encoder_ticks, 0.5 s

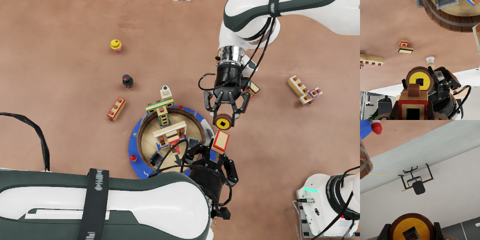R joints -3 37 44 -109 33 81 63, 198 -126 248, -97 13 -19, -18 -93 33, 52. L joints -88 5 -9 -122 73 122 68, 112 -92 313, 77 -34 -54, 45 89 8, 31. Camera 0 1 849, 32 1 -95, 1 -100 0
2011,2469,2551,806,2419,2968,2764,52,1048,2109,1944,655,2875,3432,2818,31

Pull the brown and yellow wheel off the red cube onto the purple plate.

2010,2475,2552,813,2413,2960,2758,12,1055,2109,1937,656,2872,3429,2826,0
